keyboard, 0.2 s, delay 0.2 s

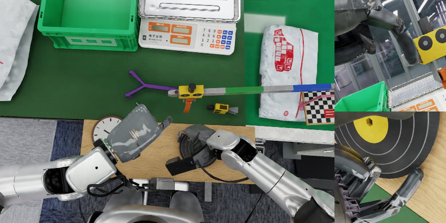R 56 885 63, -8 94 -34, -40 28 87, 51, tips 73 124 118, 69 156 133, 26 100 80, 22 99 84, 8 124 87. L -23 628 91, 33 79 52, -67 58 -47, 66, tips 47 -114 133, 25 -156 151, -11 -109 87, -17 -112 85, -26 -133 88. Camera 908, 0 98 20, 100 0 0

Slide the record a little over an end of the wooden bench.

R> a4 s4 i4 e3 l4 z4 L> z4
